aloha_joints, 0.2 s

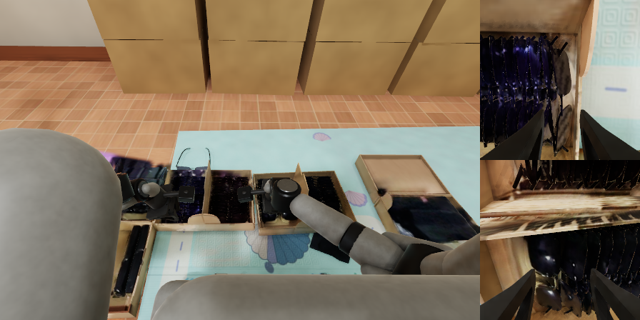R joints -9 15 -45 -90 -66 41 -67, 499 -47 63, 19 1 -98, 98 2 19, 48. L joints -19 55 -42 -89 -11 5 -51, 455 255 79, 7 -33 -94, -100 -3 -6, 31. Torso joints 11. Base. Camera 64 60 733, 69 -1 -72, 0 -100 1
[-0.331, 0.967, -0.732, -1.547, -0.190, 0.091, -0.885, 0.34, -0.162, 0.267, -0.780, -1.572, -1.153, 0.723, -1.170, 0.54, 0.011, 0.000, 0.000, 0.000]

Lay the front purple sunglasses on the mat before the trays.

[-0.323, 0.929, -0.716, -1.496, -0.205, 0.080, -0.900, 0.23, -0.152, 0.271, -0.781, -1.571, -1.153, 0.707, -1.152, 0.55, 0.011, 0.000, 0.000, 0.000]
